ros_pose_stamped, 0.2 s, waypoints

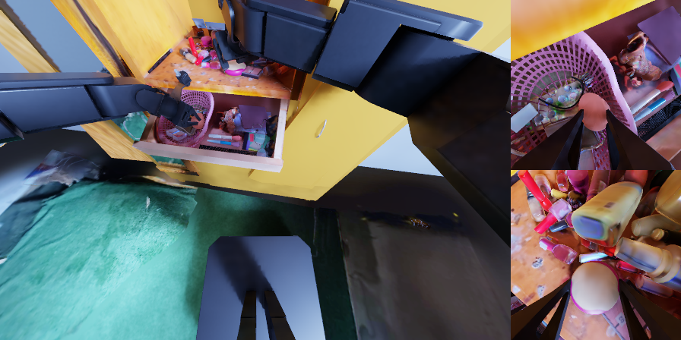R 732 89 23, 57 25 -79, 44 -90 3, 68. L 614 229 -94, 42 -42 -80, -64 -77 7, 28. Base. Camera 217 26 247, 50 0 -87, 0 -100 0
right_pose: {position: {x: 0.7324, y: 0.0891, z: 0.0231}, orientation: {x: -0.919, y: -0.218, z: -0.322, w: 0.059}}
right_gripper: {position: 0.0679}
left_pose: {position: {x: 0.6139, y: 0.2292, z: -0.0942}, orientation: {x: 0.897, y: -0.314, z: 0.282, w: 0.135}}
left_gripper: {position: 0.0281}
base: {forward: 0.0000, left: 0.0000, turn_left: 0.000}

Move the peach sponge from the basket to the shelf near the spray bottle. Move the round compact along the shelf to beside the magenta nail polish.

right_pose: {position: {x: 0.7325, y: 0.0893, z: 0.0200}, orientation: {x: -0.921, y: -0.219, z: -0.318, w: 0.057}}
right_gripper: {position: 0.0268}
left_gripper: {position: 0.0201}
